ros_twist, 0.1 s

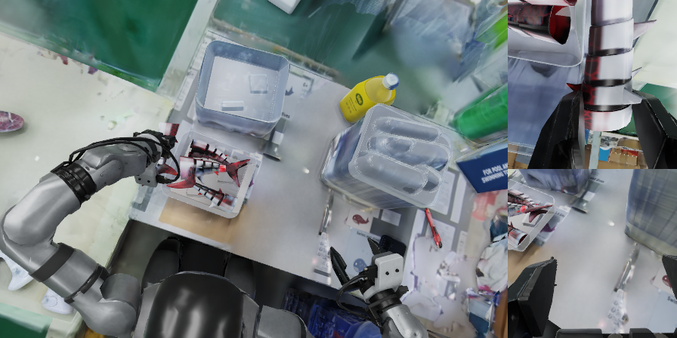R 167 -280 212, 74 33 -59, 37 -93 -5, 80. L 345 149 93, 53 -18 -83, 8 98 -17, 33. Camera 151 30 843, 21 -13 -97, 16 -97 16

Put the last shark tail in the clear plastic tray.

right_twist: {linear: {x: 0.000, y: 0.000, z: 0.000}, angular: {x: 0.00, y: 0.00, z: 0.00}}
right_gripper: {position: 0.080}
left_twist: {linear: {x: 0.004, y: -0.075, z: -0.007}, angular: {x: 0.10, y: 0.10, z: -0.70}}
left_gripper: {position: 0.000}
